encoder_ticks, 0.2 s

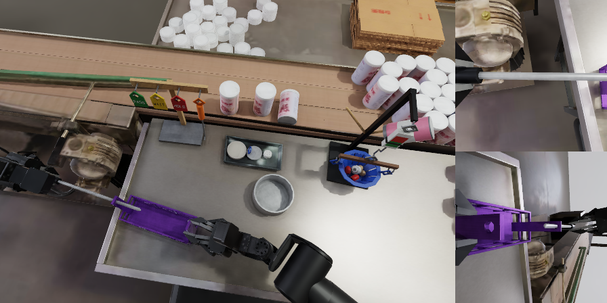R joints -5 -27 55 -119 -8 25 21, 243 147 81, 17 92 -36, 98 -18 0, 24. L joints -73 103 -93 -97 -5 -16 -54, 313 558 127, 18 -4 -98, -97 18 -18, 18. Camera 156 37 785, 42 6 -90, 14 -99 0
1990,1740,2678,695,1953,2336,2291,24,1216,3215,986,949,1991,1868,1428,18

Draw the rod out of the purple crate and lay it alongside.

1990,1740,2678,695,1953,2336,2291,0,1216,3182,983,1104,1987,1754,1472,0
